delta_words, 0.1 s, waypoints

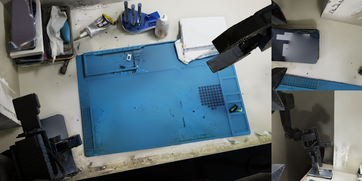R 123 547 216, -88 15 -46, 13 99 7, 108. L -205 832 102, -9 97 21, 94 1 33, 93. Camera 852, 0 96 29, 100 0 0

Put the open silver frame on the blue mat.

R up 1 away 1 tipaway 0 L left 2 down 7 near 1 tipnear 1 close 1
